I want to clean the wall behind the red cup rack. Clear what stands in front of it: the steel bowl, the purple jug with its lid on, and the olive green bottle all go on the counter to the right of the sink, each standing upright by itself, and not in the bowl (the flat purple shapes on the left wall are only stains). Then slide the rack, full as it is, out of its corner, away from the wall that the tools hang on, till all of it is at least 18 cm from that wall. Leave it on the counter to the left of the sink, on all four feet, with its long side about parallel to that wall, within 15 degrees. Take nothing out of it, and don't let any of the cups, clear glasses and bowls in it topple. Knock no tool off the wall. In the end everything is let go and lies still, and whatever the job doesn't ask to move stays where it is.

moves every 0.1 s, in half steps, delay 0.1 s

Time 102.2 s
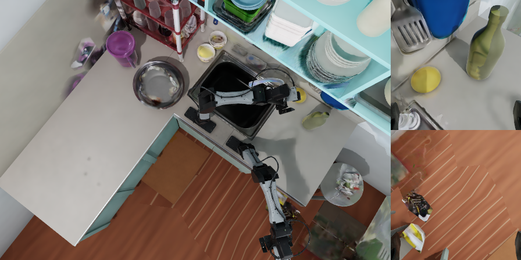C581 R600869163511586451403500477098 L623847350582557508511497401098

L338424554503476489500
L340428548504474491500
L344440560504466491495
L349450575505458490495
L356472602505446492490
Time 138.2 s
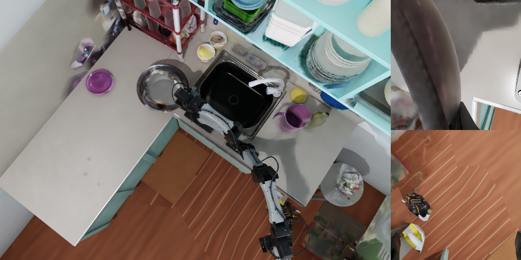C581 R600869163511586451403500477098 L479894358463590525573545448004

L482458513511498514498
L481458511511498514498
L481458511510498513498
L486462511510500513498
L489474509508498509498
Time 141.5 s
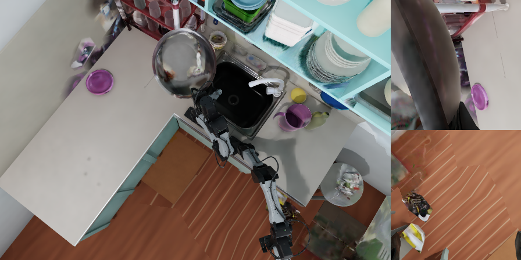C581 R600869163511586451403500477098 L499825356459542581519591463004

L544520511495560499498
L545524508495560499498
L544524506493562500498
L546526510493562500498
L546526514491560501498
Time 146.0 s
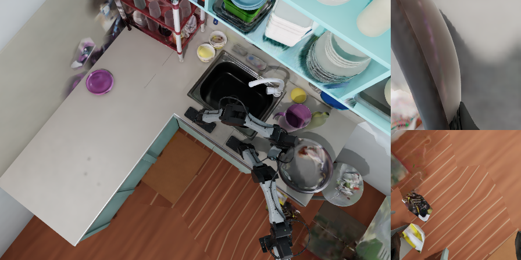C581 R600869163511586451403500477098 L628899286544585471431553550004

L475534501500502512498
L481526500501502509498
L484524500501502506498
L485522502502502508498
L485522502502500508498
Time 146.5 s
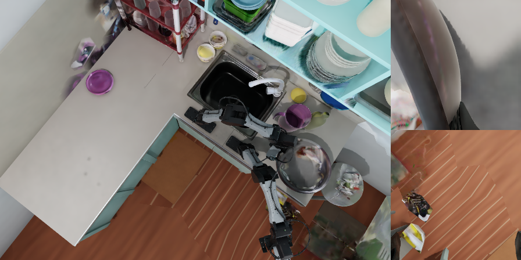C581 R600869163511586451403500477098 L627901286542585469431552550004

L485520502504500507498
L486520504504500507498
L487520506504500507498
L489518505503500505498
L490516503
L491516505
L491516505
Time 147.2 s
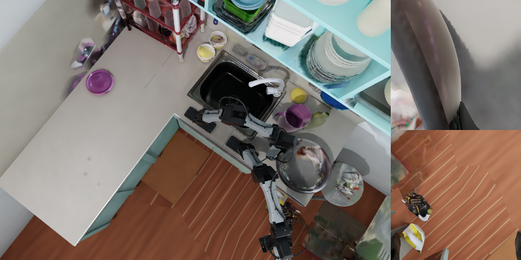C581 R600869163511586451403500477098 L627901286542585469431552550004

L492516502503500505498
L492516502503500505498
L493516504503500505498
L493514504
L493514504
L493514504
L493514504
L493514504
L493514504
L493514504
L493514504
L493514504
L493514504503500505540
L493514504503500505540
L501506502501500502532
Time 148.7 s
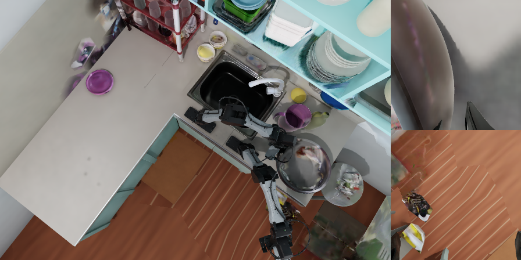C581 R600869163511586451403500477098 L625904287539587470429549551030

L516486495498498492509
L518482496498498492500
L517480497498498492500
L517480497498498492500
L516480495498498492500
L510460501498498492500
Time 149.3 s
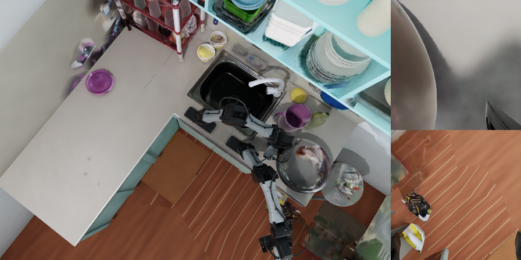C581 R600869163511586451403500477098 L623906288537588471428547551050

L503440505499498494500
L490398515499498494500
L487356524497496488500
L474320546494486478500
L471304567491474470500
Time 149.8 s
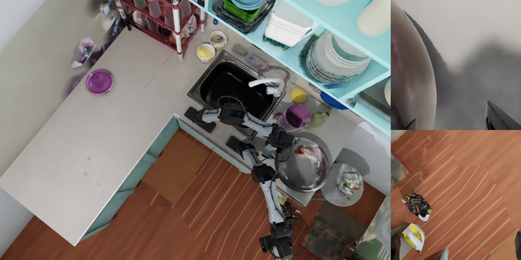C581 R600869163511586451403500477098 L618899290532591473426542552050

L449316597490460469500
L423346615489448474500
L407370624489440478500
L405378628488434480500
L407384632483426480500
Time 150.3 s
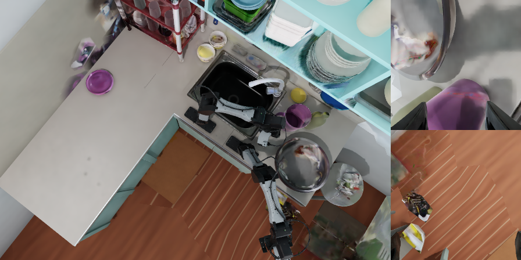C581 R600869163511586451403500477098 L606867308553582479424557531050

L410392637477422481500
L413406637472418482500
L414416632468418482500
L409422619466420483500
L404424608467420480500
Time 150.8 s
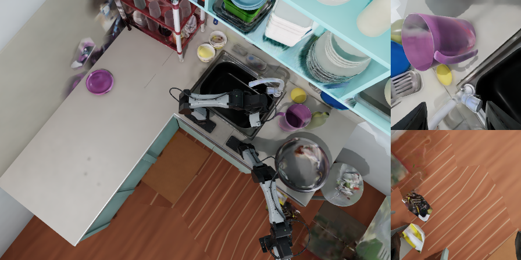C581 R600869163511586451403500477098 L588848335567575499426566484050

L403416594468422475500
L400406586470420469500
L404414584473420467500
L409428581474420469500
L418454585477418474500
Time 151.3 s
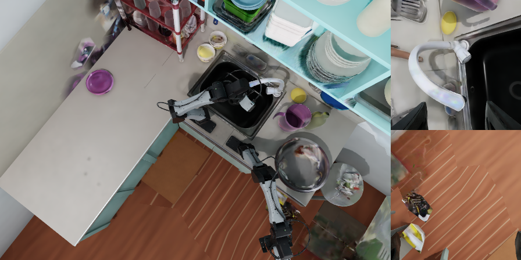C581 R600869163511586451403500477098 L569837355568570522454565439050

L424472586478418476500
L421484586481418476500
L417492583481418476500
L412502575482420478500
L408508568482420478500
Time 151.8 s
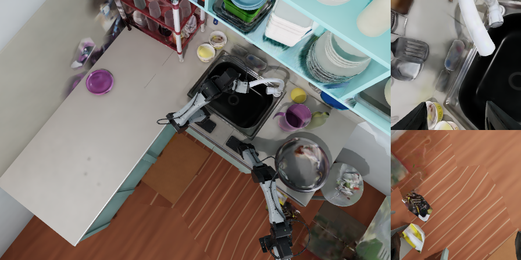C581 R600869163511586451403500477098 L554834374557567548501558418050

L404508558485420476500
L401508553487420475500
L397508546489420474500
L396506540492420472500
L393506528495420473500
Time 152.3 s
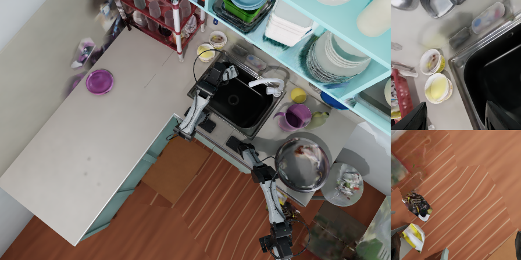C581 R600869163511586451403500477098 L535837387534567566551546427050

L392506519497422472500
L391506510499420472500
L392506503501422471500
L394506495504420472500
L394506487507422473500
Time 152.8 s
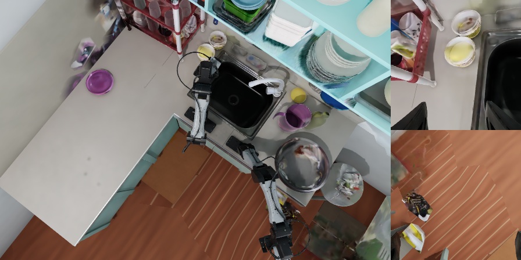C581 R600869163511586451403500477098 L512840392505568573587533464050

L393512490509422473491
L389516495513420476491
L381526505515422479482
L371532511517420482482
L355542509518420484482
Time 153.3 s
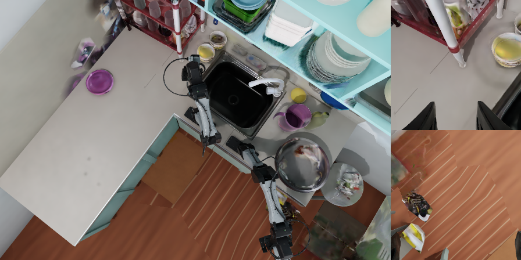C581 R600869163511586451403500477098 L488844394475564573597519516031

L344550506517420485483
L335554486518420487486
L332552471519420489493
L331554453518422491500
L334552447517426494500
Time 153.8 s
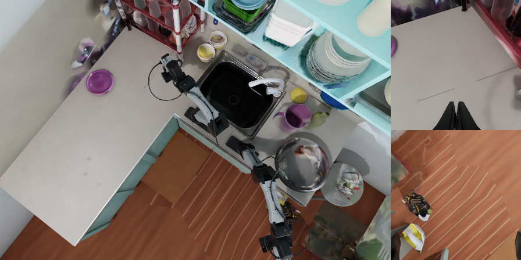C581 R600869163511586451403500477098 L453855396444560558575507565004

L335556453516436495500
L338564465512444497500
L344572490509456499500
L348576508504466500500
L346568521504472502500
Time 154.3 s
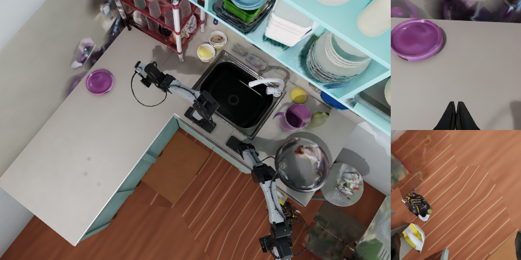C581 R600869163511586451403500477098 L417871392427557538546500589004

L338546526507476508500
L335534525507476512500
L333534522507476512500
L351528516505478511500
L365520509505480511500
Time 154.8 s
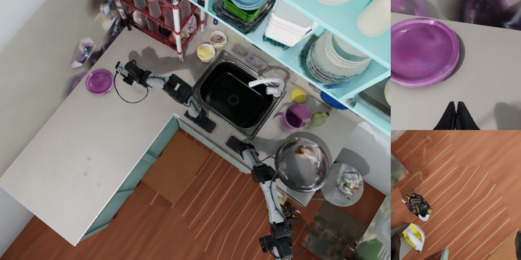C581 R600869163511586451403500477098 L386891400423557529535500594004

L396500502505484511500
L415488498507486512500
L446476493506488510500
L466470490505490509500
L478468490505492509500
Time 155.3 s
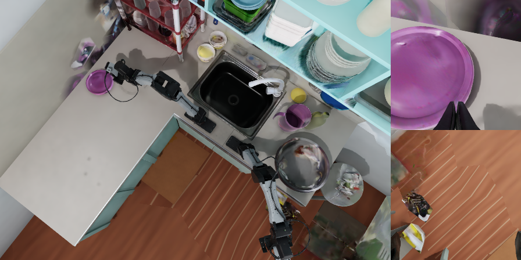C581 R600869163511586451403500477098 L371898402421556525530500595004

L478468490503494510500
L479470489502494508500
L479470489502494508500
L485476490503494505500
L491484494502496503500
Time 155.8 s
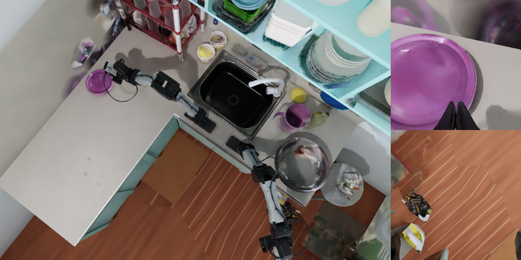C581 R600869163511586451403500477098 L369895402419554524528499596004

L496490498
L497492499
L498494501
L498494501
L500496500
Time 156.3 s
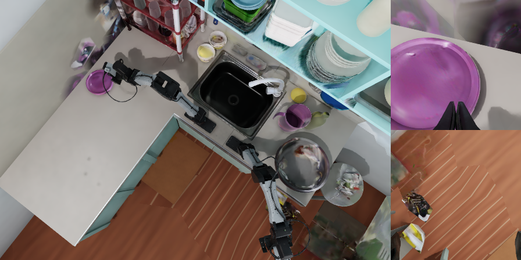C581 R600869163511586451403500477098 L368894401419553523527499596004

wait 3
L483500503494496501540
L465502507485492502540
L439510511473486502540
L428530513462482500540
L423540512456482501540
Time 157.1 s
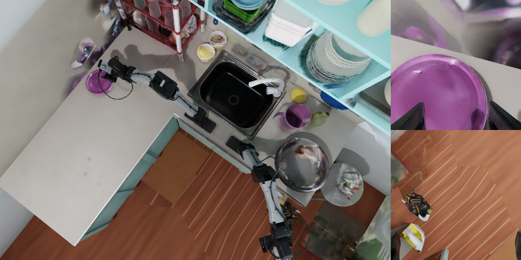C581 R600869163511586451403500477098 L359892402416552515521505598064

L423538516454482502525
L440542518462488502510
L456546515469492503500
L477554512477496500500
L489558513483500499500
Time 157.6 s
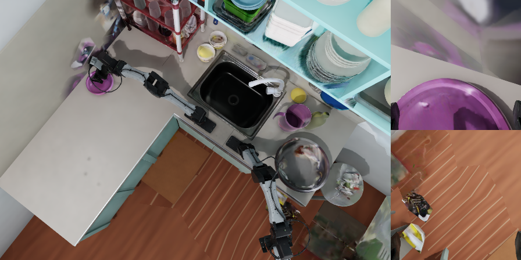C581 R600869163511586451403500477098 L344898403415552496510524596097

L498560515488502496500
L500556519490502495500
L504544518492504495500
L508536516492504495500
L510528517492504495500
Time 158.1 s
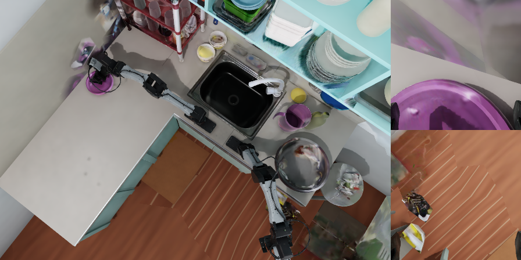C581 R600869163511586451403500477098 L341904403415551493508528596097

L509526515492504495500
L511528514492504495500
L514530515492504495500
L513530513494504494500
L511526510494504494500
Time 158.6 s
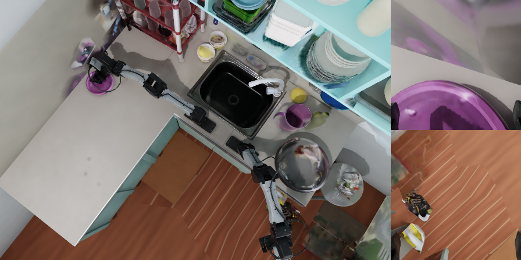C581 R600869163511586451403500477098 L341904405414551493509528595097

L505524501495502496500
L504518495
L501512495
L501500497
L497492499
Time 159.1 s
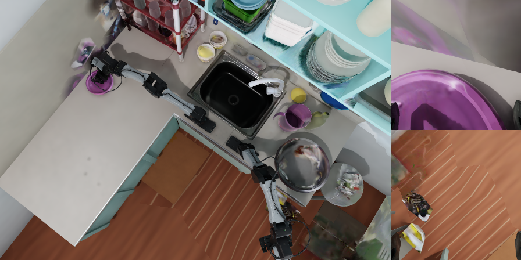C581 R600869163511586451403500477098 L343908406416553493511531594097

L496492498
L498492497
L499492498
L499494498
L499492498
L499492498
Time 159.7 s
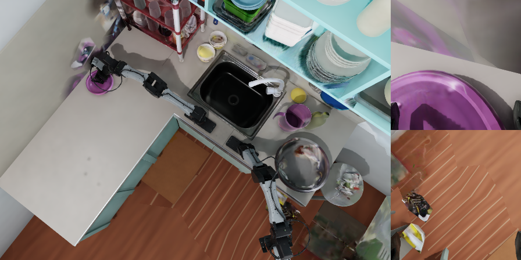C581 R600869163511586451403500477098 L342908406415553493511531595097

L499492498
L499492498
L500492488
L503492477
L505494466
L504492453
L502492442
L500492434501498497500
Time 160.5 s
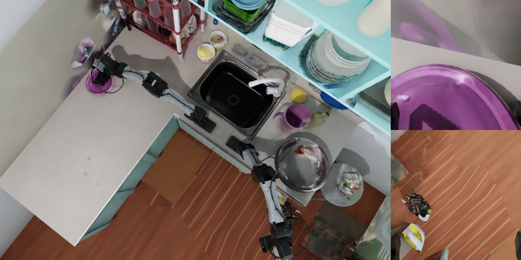C581 R600869163511586451403500477098 L344908402415552493510530595097

L502492426498494497500
L504492418499488498500
L505492412499484498500
L507492407500480500500
L508492402500478500500
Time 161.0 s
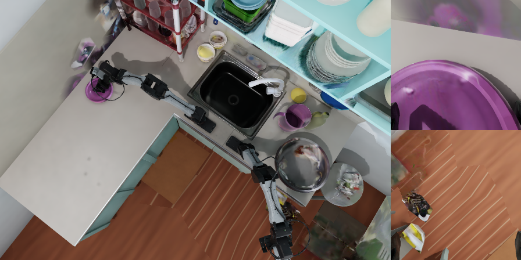C581 R600869163511586451403500477098 L345908389416553488505530595097

L510492400500478500500
L515492397500482500500
L516492396501484502500
L520492399500490500500
L522492402500494500500
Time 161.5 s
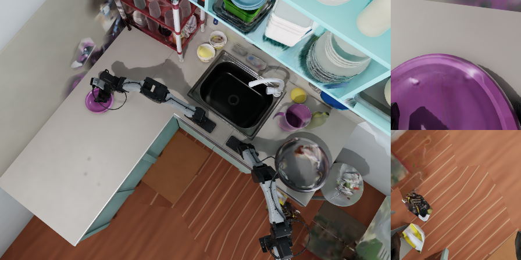C581 R600869163511586451403500477098 L347908371418553479495530595097

L524492406
L523492411
L522492421
L520492429
L516492446501506497500
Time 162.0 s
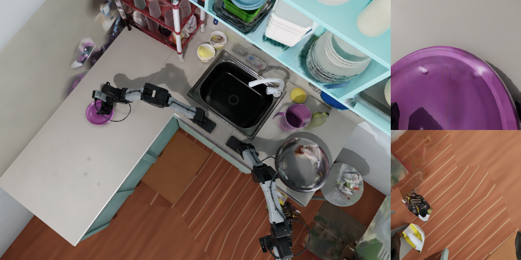C581 R600869163511586451403500477098 L352908352419552475490530595097

L514490458502506499500
L509490476
L504490488
L502490496
L502490496
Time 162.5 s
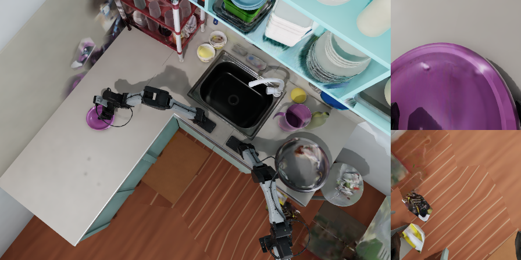C581 R600869163511586451403500477098 L354908346419553476491530595097

L502490496
L502490496
L502490496
L499490498
L499490498
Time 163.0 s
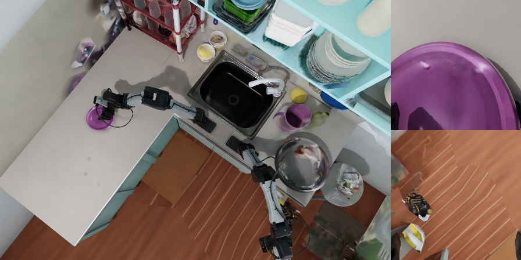C581 R600869163511586451403500477098 L354908346419554477493530595097

L498490501
L498490501
L497490499
L497490499
L498492501
L498492501
L498496501
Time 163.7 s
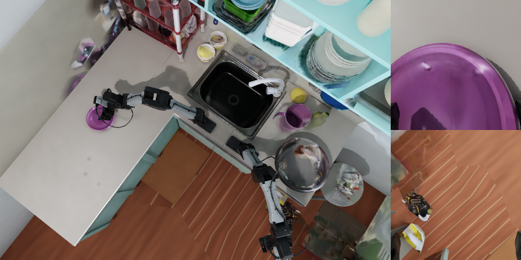C581 R600869163511586451403500477098 L354908346418553478493530595097

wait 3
L488500507
L478500511
L459498506500492500500
L442504500498486501500
L439524488500478500500
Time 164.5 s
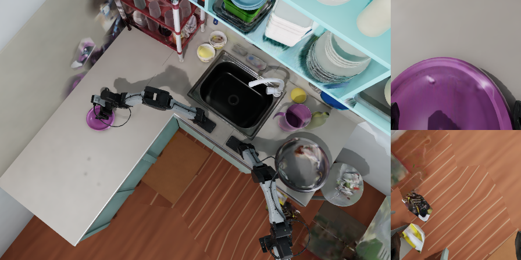C581 R600869163511586451403500477098 L350902346418552477492529595097

L446550477499472494500
L466556467500476493500
L481548458500480496500
L499540449501486497500
L509540441500488496500
